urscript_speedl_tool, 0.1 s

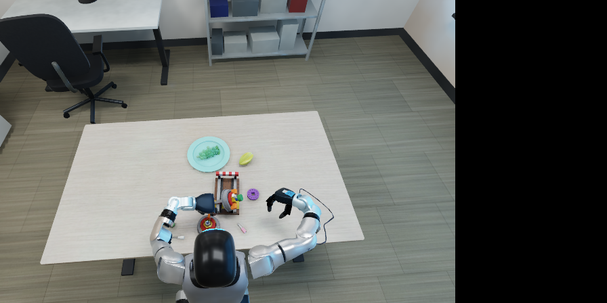R 197 1064 398, -47 57 -67, -81 1 58, 41, tips -56 57 113, -53 105 120, -62 49 36. L -104 1120 421, 1 100 9, 99 0 -15, 22, tips 2 66 123, 1 96 129, 42 42 54. Camera 1215, -1 83 56, 100 1 0

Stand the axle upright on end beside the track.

speedl(in_tool([0.000, 0.000, 0.000, 0.00, 0.00, 0.00]), a=5) # right
rq_move(136) # right
set_thumb([0.000, 0.000, 0.000]) # right
set_index([0.000, 0.000, 0.000]) # right
set_middle([0.000, 0.000, 0.000]) # right
speedl(in_tool([0.014, -0.010, -0.015, -0.16, -0.22, -0.67]), a=5) # left
rq_move(177) # left
set_thumb([0.000, 0.000, 0.000]) # left
set_index([0.000, 0.000, 0.000]) # left
set_middle([0.000, 0.000, 0.000]) # left
